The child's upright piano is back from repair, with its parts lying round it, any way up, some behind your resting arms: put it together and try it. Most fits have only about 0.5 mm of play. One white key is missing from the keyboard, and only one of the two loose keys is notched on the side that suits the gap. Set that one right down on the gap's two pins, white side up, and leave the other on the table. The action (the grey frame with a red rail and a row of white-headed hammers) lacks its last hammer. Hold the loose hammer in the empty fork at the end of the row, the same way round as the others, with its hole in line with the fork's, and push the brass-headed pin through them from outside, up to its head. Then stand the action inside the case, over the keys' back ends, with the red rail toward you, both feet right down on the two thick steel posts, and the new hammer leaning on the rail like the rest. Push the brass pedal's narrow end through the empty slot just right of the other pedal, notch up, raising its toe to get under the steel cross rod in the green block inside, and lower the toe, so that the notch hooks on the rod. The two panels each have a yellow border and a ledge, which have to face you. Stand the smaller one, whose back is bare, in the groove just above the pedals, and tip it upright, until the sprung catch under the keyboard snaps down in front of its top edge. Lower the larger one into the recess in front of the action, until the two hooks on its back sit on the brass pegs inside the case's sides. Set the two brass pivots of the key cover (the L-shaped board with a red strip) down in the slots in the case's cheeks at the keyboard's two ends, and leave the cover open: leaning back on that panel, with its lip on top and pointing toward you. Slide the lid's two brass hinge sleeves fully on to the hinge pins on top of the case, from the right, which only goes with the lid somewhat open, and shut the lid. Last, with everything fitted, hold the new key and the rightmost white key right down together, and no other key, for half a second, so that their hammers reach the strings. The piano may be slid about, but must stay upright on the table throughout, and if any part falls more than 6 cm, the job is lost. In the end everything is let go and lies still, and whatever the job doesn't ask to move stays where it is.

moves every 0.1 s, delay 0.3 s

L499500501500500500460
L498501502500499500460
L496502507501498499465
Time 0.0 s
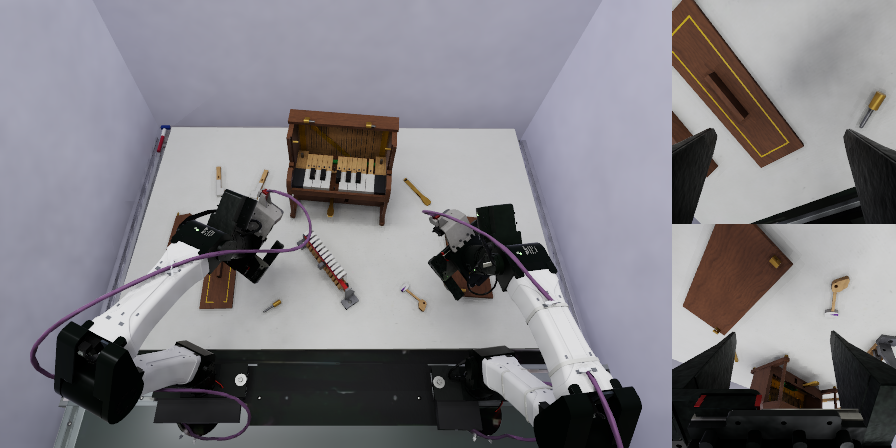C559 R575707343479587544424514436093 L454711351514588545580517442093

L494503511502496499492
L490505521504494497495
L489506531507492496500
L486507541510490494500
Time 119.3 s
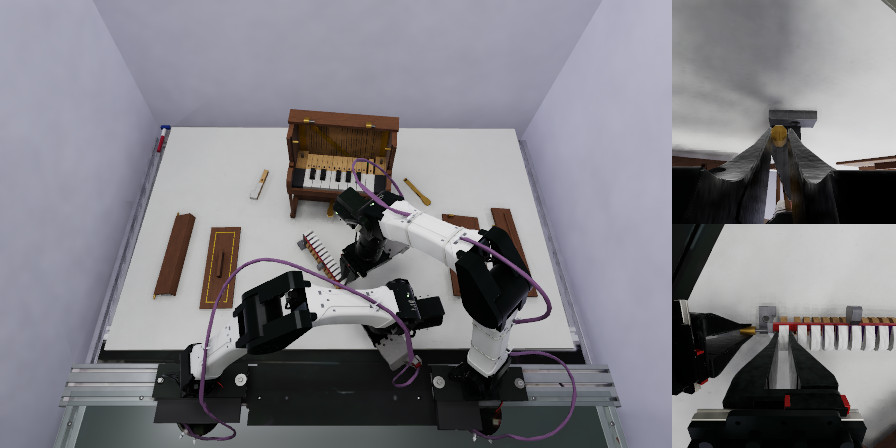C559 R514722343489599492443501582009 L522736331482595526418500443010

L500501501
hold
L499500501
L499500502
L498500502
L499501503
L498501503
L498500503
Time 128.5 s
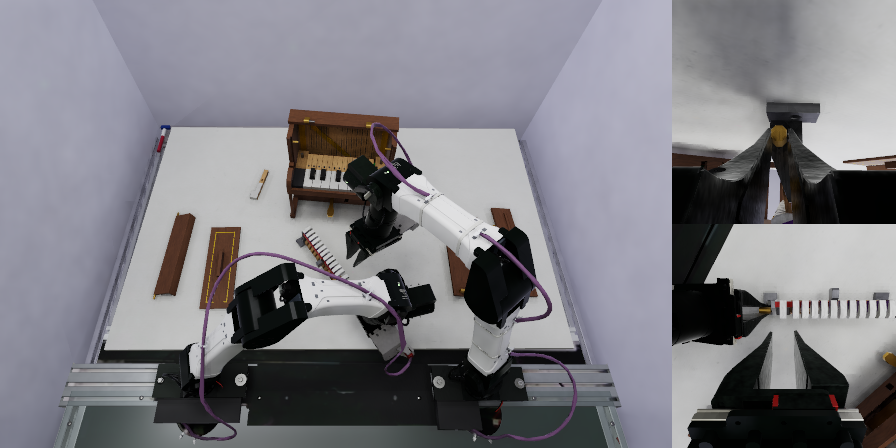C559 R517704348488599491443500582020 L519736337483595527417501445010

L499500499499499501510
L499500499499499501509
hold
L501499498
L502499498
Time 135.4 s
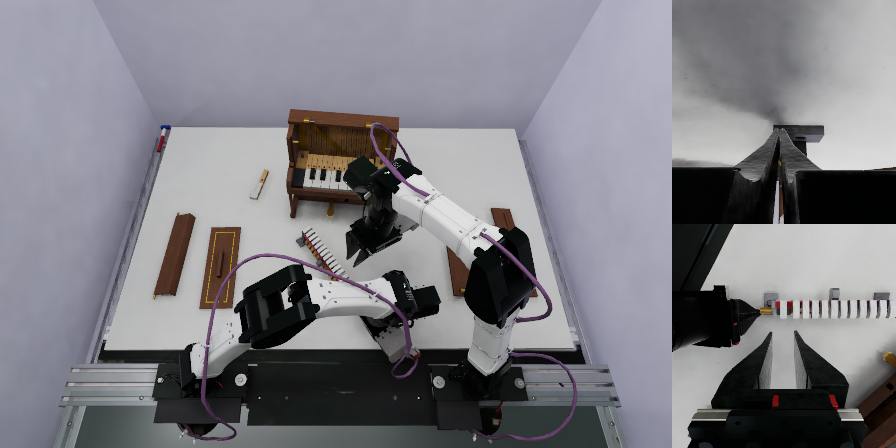C559 R517704348488599491443500582020 L522739335483596523418499443000

L498497501
L498500500
L498501500
L498501500
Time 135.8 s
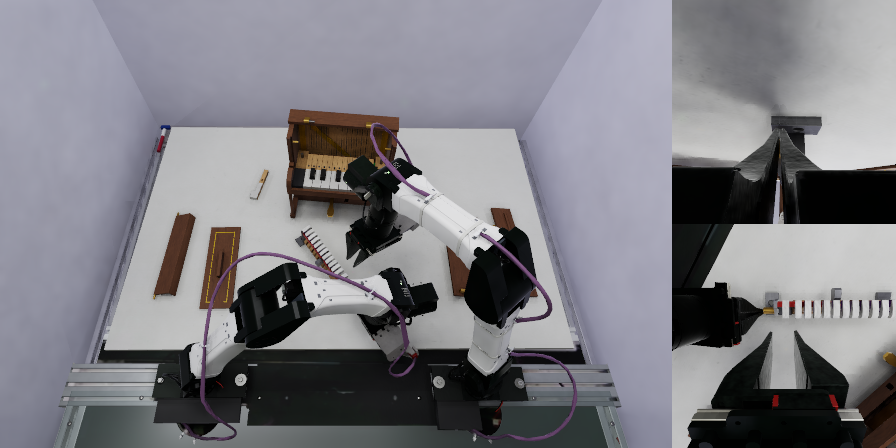C559 R517704348488599491443500582020 L521737335485596522417500444000

L498501500
L499501500
hold
L499501500
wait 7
L500501499
L502500497
L504498494
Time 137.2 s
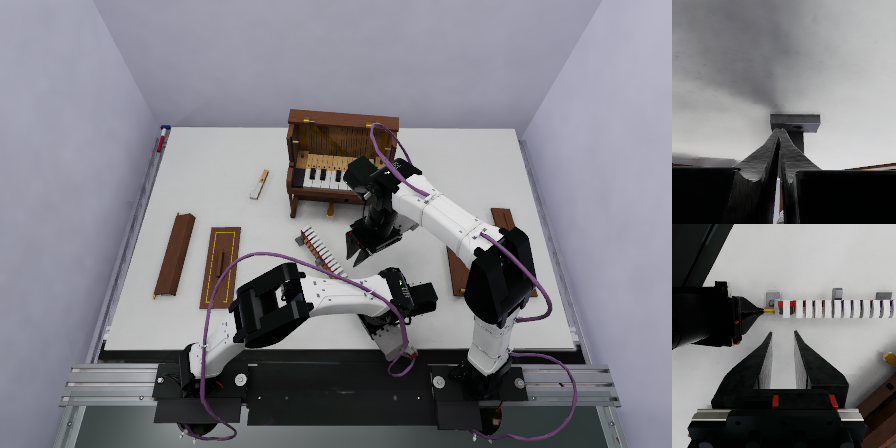C559 R517704348488599491443500582020 L521737335484596523417499444000

L506495491
L508490489
L511486486
L512479484
L510473485
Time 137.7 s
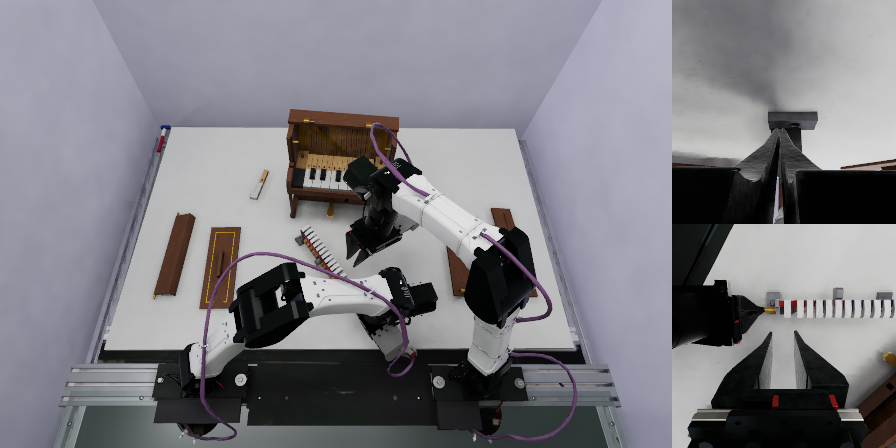C559 R517704348488599491443500582020 L520736335483596523417498444000

L507466488
L503461490
L501463490
L500467489
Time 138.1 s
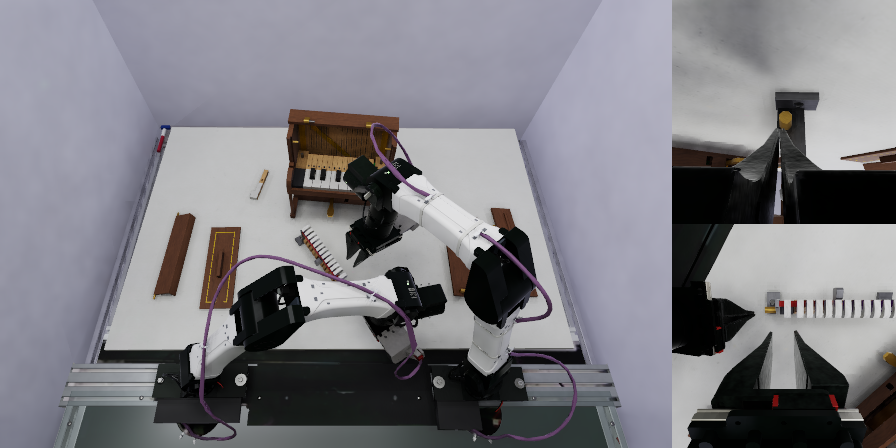C559 R517704348488599491443500582020 L523729333484596524417500444000

L499476489
L500483490
L502489491
L504492492499500497500
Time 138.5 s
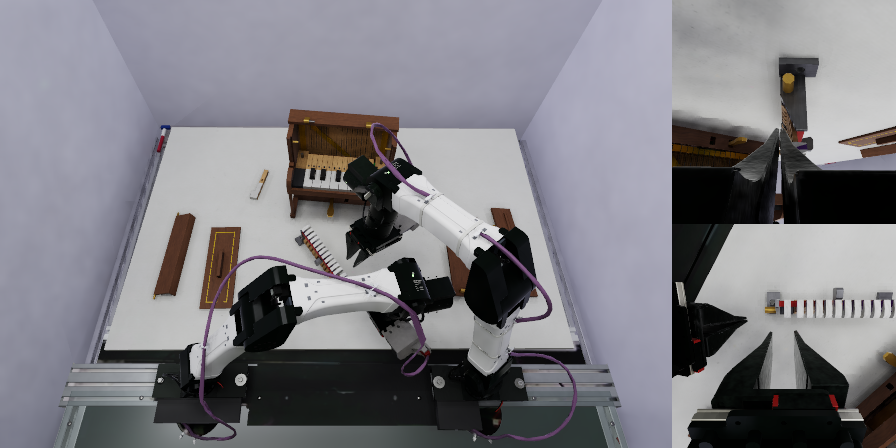C559 R517704348488599491443500582020 L523720332483596523417499444000

L506493493499500496500
L506494493499500496500
L506494493499500496500
L506494493499500496500
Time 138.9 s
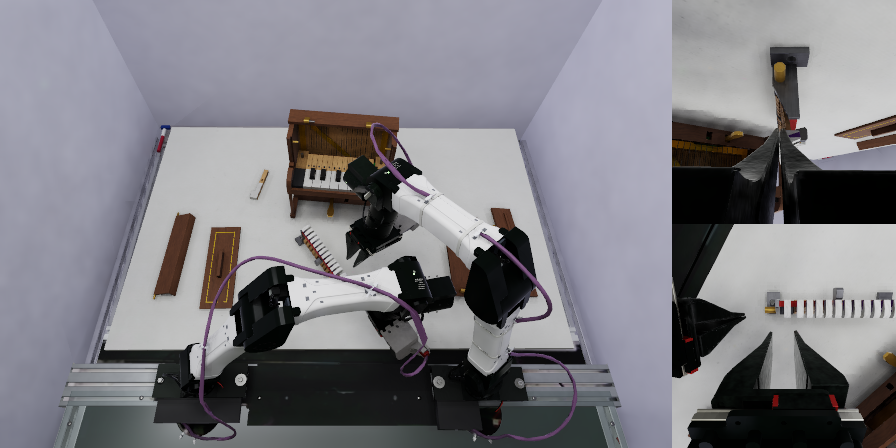C559 R517704348488599491443500582020 L522718332480595523418497444000

L505495495500499496500
L504495497500499497500
L502496499
L502497500
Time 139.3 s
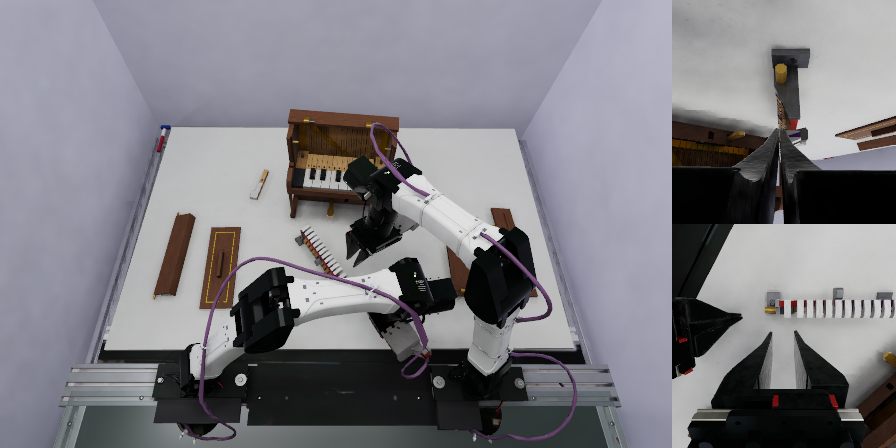C559 R517704348488599491443500582020 L523717331481595523417498444000

hold
hold
hold
hold
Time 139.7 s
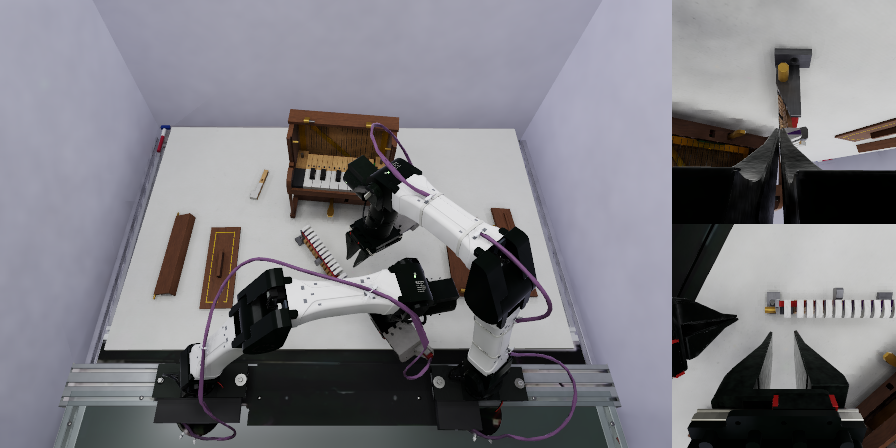C559 R517704348488599491443500582020 L524716330483596523418499443000

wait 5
L500500500500500500536
L500500500500500499536
L500497498500498497530
L499494497500497496500
L498489493500494492500
L497485490499492490500
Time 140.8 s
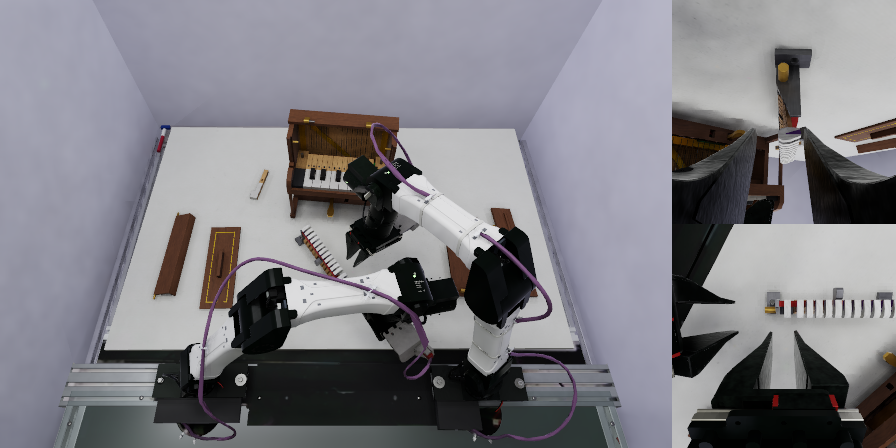C559 R517704348488599491443500582020 L524716330484596523418500443034

L496481486499489487500
L496479482499487484500
L497479479499486482500
L497478478498484481500
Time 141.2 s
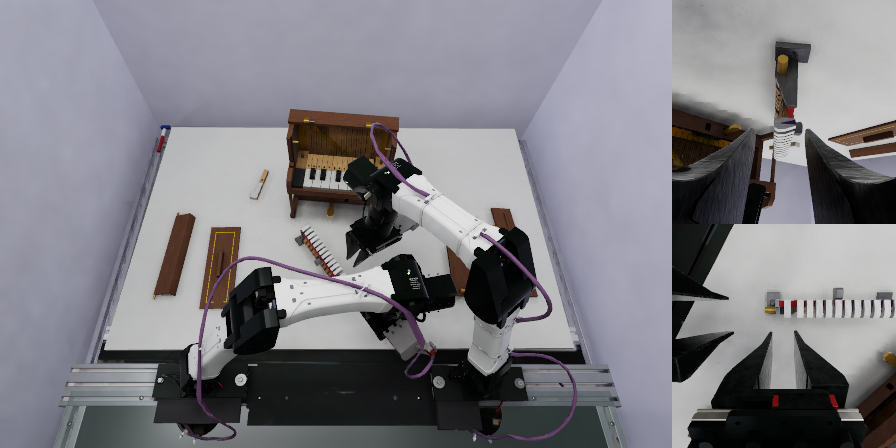C559 R517704348488599491443500582020 L523711329490597523421506439035

L498481481498483480500
L498485485497482479500
L495496494497482479500
L495503502496482478500
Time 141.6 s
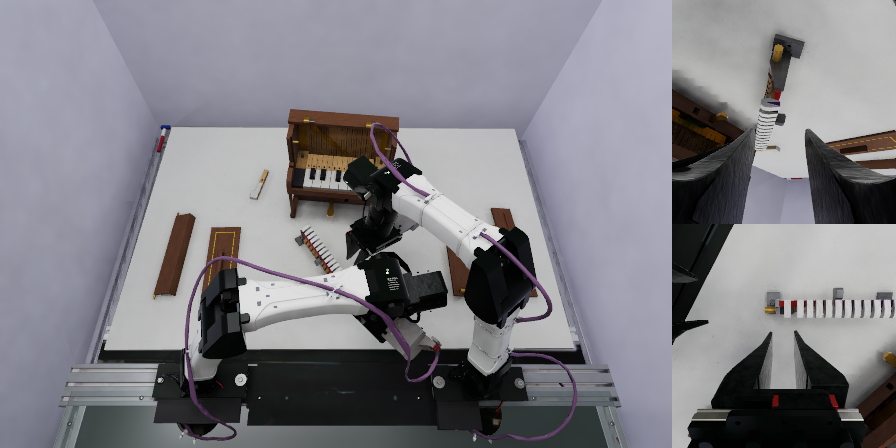C559 R517704348488599491443500582020 L521701324505597522432519429035

L497509508496483477500
L499510513496483476500
L501510516496482474500
L503509516496483473500
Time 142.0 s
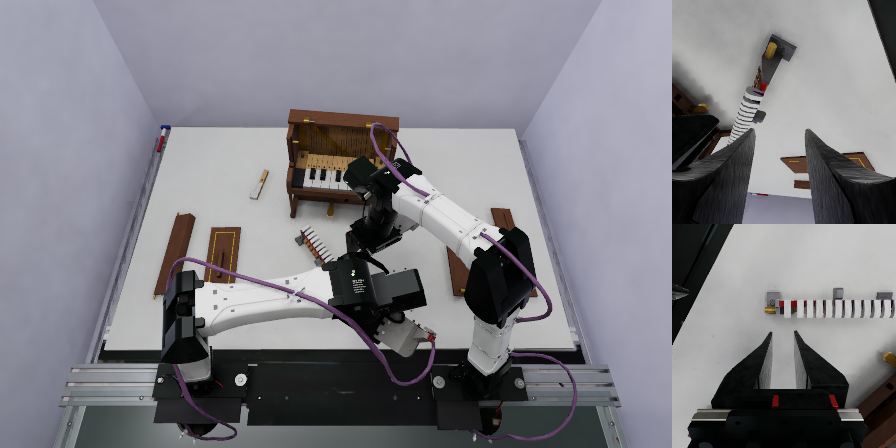C559 R517704348488599491443500582020 L516697320519596522448529420035

L504508515496484473500
L505507516496484473500
L505507516496484473500
L505507517496484472500
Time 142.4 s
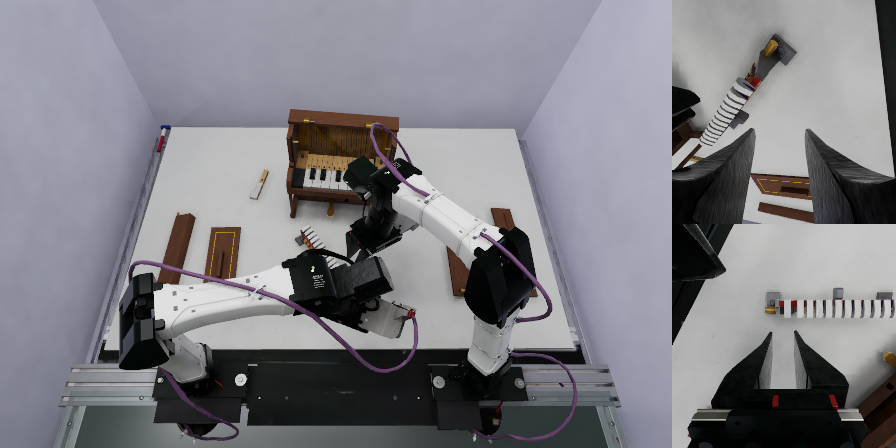C559 R517704348488599491443500582020 L511699324535591523469534411035

L505507517496484472500
L505505517497484472500
L505503517497485472500
L504502518497485472500
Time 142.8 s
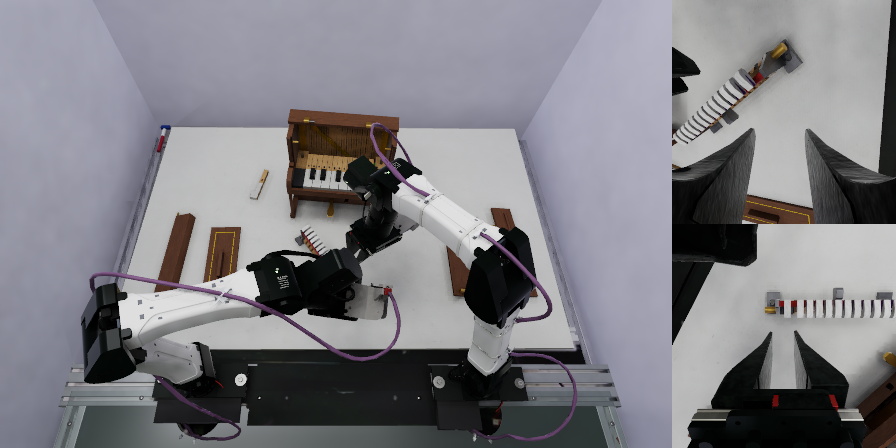C559 R517704348488599491443500582020 L507702327550583527491535407035

L503502519497485472500
L503501519497485472500
L503501518498485472500
L502500518498485471500
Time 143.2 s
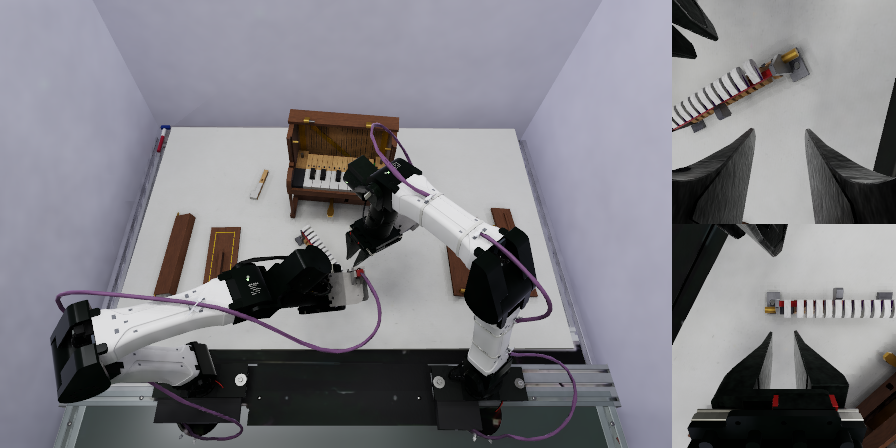C559 R517704348488599491443500582020 L503704330562571533514532406035

L501501523499486471500
L500502527499487471500
L500505534500490472500
L501507536502493474500
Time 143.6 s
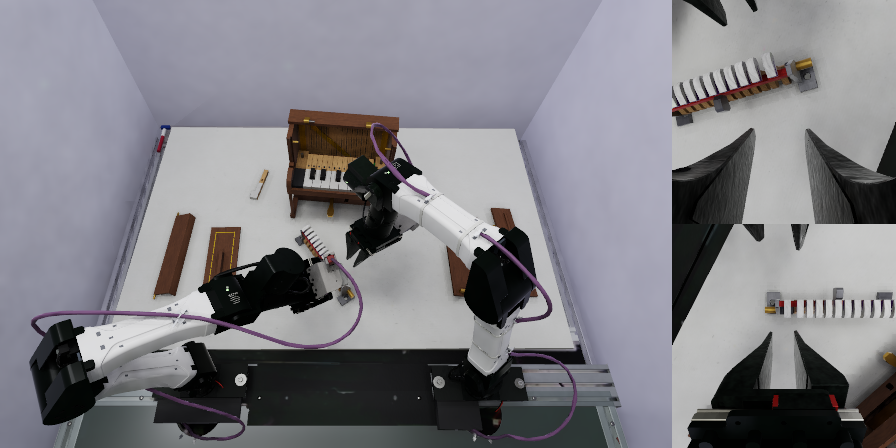C559 R517704348488599491443500582020 L499707334570558542535523409035

L505501527503497479500
L507500524504499481500
L507499522505501482500
L504502522505500484500
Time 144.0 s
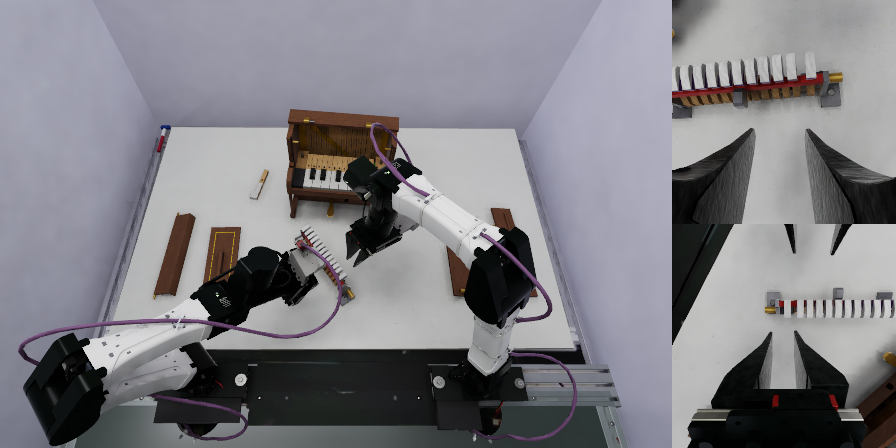C559 R517704348488599491443500582020 L494712343574545551551512415035

L501505521504499486500
L503500516505501487500
L503497513505501488500
L502498511505501490500
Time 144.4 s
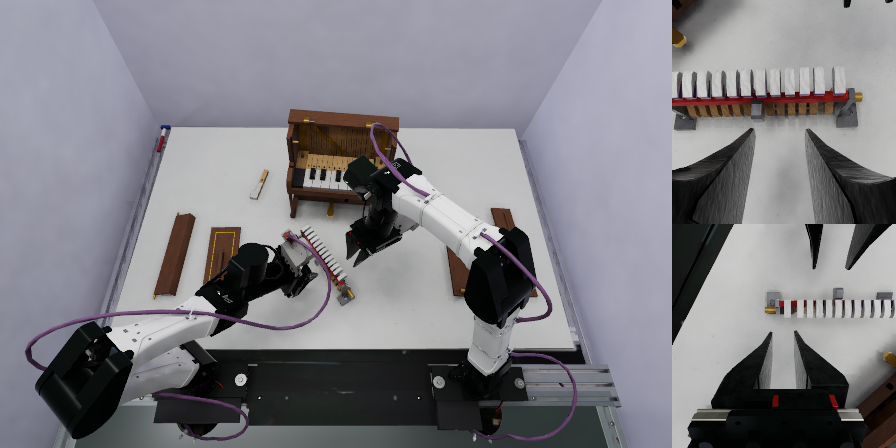C559 R517704348488599491443500582020 L494714349577535553555505417035

L501498509504500492500
L501501508503500493500
L499503508503500493500
L498505507502500494500
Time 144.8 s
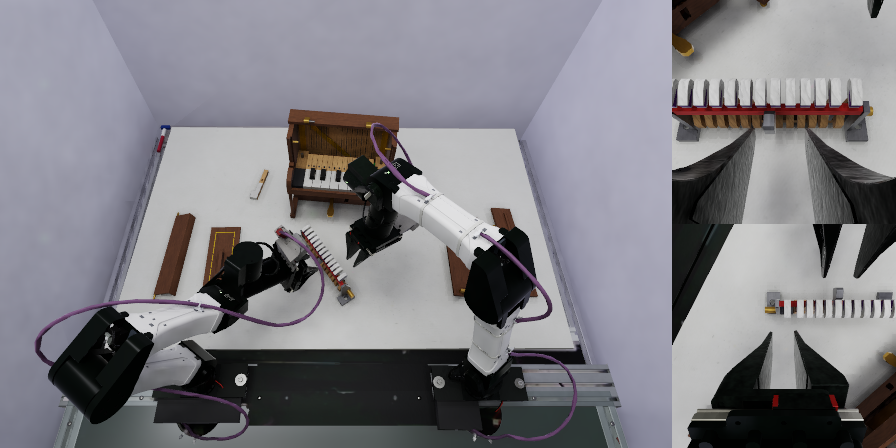C559 R517704348488599491443500582020 L494715352579528554556502417035

L498505505502500495500
L499502503502500496500
L500501502503500497500
L499503501502500498500
